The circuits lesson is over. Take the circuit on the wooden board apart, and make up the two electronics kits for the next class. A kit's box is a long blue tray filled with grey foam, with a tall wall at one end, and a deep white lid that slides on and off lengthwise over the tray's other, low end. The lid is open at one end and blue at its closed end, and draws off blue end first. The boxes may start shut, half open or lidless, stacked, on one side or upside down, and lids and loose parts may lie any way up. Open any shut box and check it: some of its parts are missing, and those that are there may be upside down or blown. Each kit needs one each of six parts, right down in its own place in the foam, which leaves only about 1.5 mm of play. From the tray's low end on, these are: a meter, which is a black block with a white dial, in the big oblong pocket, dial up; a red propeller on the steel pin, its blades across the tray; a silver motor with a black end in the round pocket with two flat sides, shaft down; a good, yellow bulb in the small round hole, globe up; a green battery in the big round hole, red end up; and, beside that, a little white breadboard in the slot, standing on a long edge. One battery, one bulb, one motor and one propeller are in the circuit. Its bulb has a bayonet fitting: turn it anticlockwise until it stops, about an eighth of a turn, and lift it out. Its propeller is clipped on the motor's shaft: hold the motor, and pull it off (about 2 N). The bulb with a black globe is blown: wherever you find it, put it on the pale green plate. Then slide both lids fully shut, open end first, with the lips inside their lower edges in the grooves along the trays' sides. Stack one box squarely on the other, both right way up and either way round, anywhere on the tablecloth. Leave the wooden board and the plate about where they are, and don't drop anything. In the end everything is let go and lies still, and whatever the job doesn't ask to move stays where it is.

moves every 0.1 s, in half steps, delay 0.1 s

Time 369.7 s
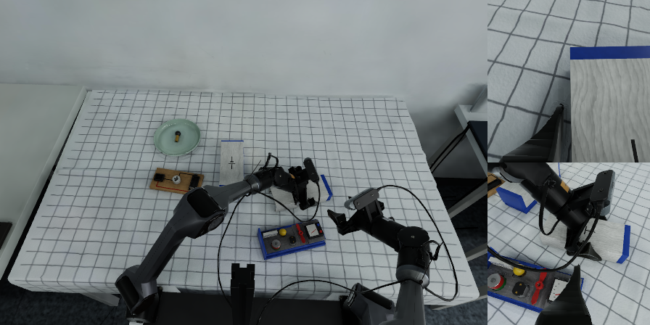C557 R570692343458564565585501553072 L564723369565574515523499403095

L501494502
L490482498
L479472497
R491508509498488490500 L467458495
R480514518493476481500 L463444495
R472518526490468474500 L452434496
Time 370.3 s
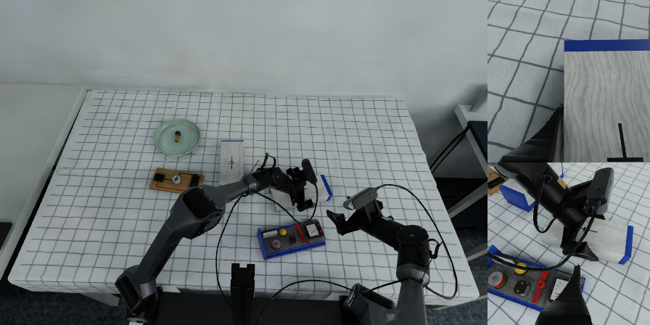C557 R568693343456566561581500559072 L560720367565575514523498403095

R475520531488466470500 L447432494
R475522531488466470529 L436438490501496497500
R472522530488466470529 L427446485501494497500
R475520527490470474516 L421456481501490497500
R478518523492474477500 L420460484503486497500
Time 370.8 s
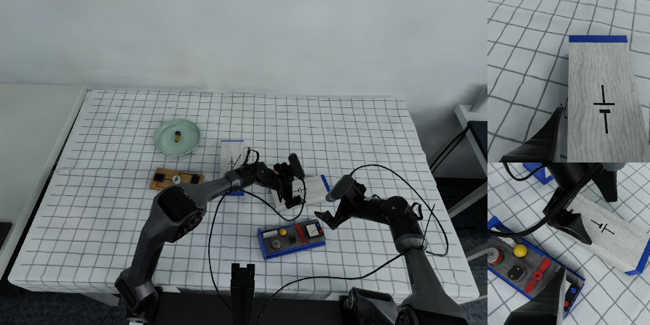C557 R563698348457579544564492576099 L548710364565574516525498403095

R481516520493476479500 L419460487505484496500
R489510514496484486500 L445468495503490497500
R489510514496484486500 L443470496503490497491
R484510514495482485500 L434470491503488497491
R479512516494478483500 L421470486505484496482
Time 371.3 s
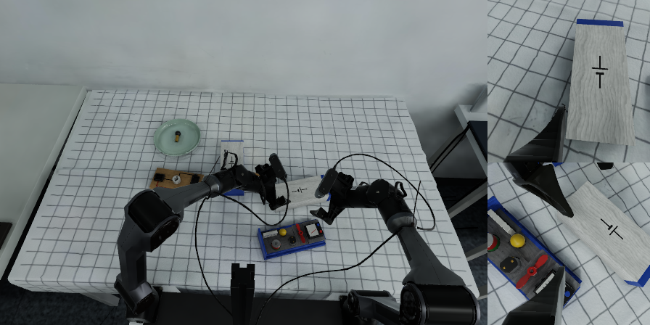C557 R560701351461586534550489586099 L535704361564573522533499406090

R485512511494484487500 L441474492505488496482
R484512509492484488500 L439476493505488496489
R483514510491480484500 L431476490503486497500
R479516512490476483500 L419474487503484497500
R485512507491482486500 L441478492503486497500
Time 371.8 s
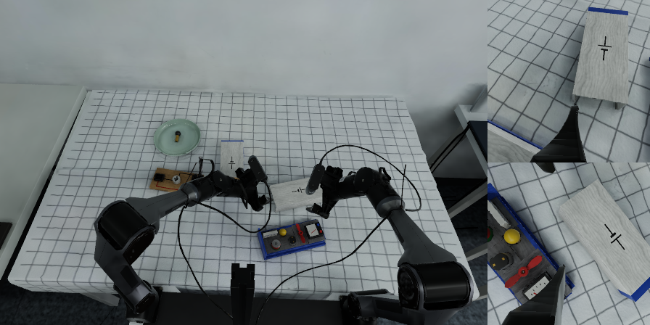C557 R556703355467591526537487592099 L520701357563572529542499409070

R485512507493484485500 L439478491503486497500
R484514509492480484500 L431478488503486497500
R482516513492478482500 L418478485505484496500
R485514507491484486500 L440482488503488497500
R485514507491484486500 L440482488503486497500
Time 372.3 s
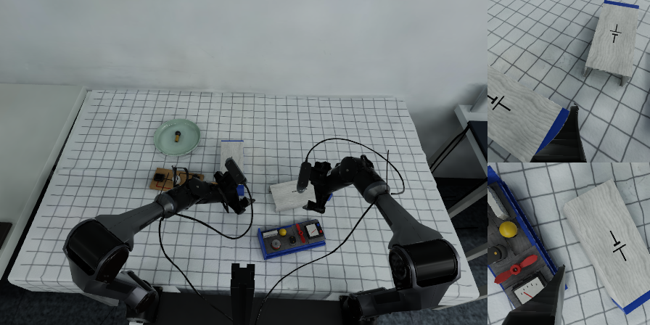C557 R553706358473595518523488597099 L506697354561570536551499414070

R484516509491480484500 L432482485503484497500
R482518513492476482500 L419482482503482497500
R487514506493482485500 L439486486501488497500
R489516505493482485500 L440486484501488497500
R486518509491480484500 L432486481501488497500
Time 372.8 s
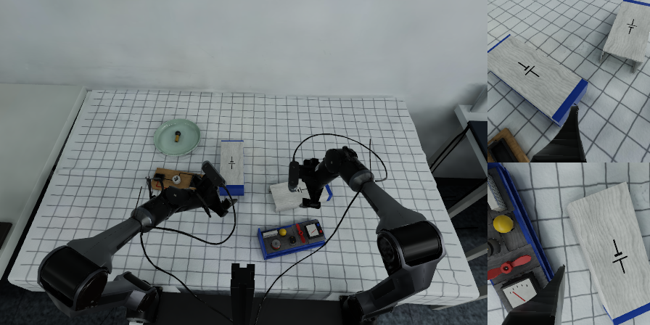C557 R550709361482598510508491599099 L492694352557568546562501421070

R484520512490476483500 L420486475501484497500
R487516506493482485500 L442490480499490498500
R489518505493482485500 L443490478498490496500
R488522508492478484500 L434490476498488496500
R485526511492476482500 L423488472500486496500
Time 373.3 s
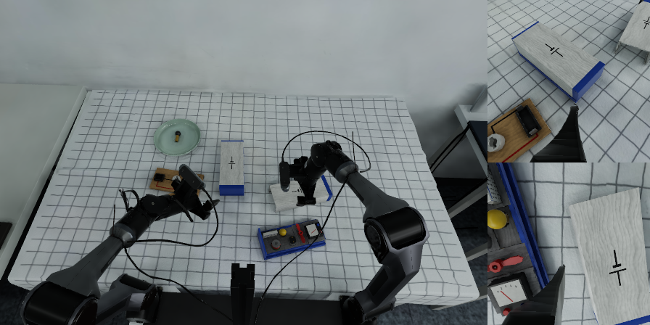C557 R547713363490599504496496600099 L477691349553566553571500430070

R490520507493480485500 L445492477499492498500
R491522504493482485500 L448492478500494500500
R491524504493482485500 L446492479500492500500
R493526503494482487500 L445492477500492500500
R495524503495484489500 L454494477500494500500
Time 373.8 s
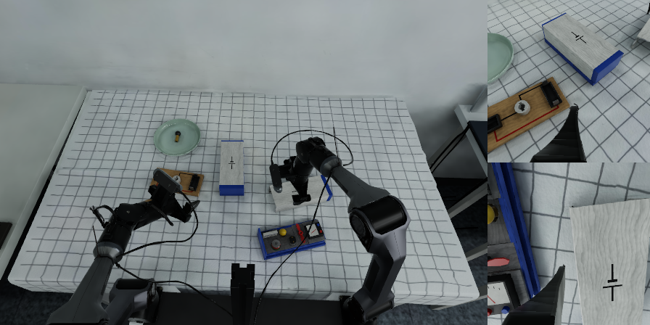C557 R545719366499600499484501599099 L464689347548565559578499438070

R496516502496488491500 L468496479
R499508498497492493500 L476496482500500500500
R501502497497494497500 L482496484500500500500
R502500495 L484496485
R502500495 L487498486499500498500
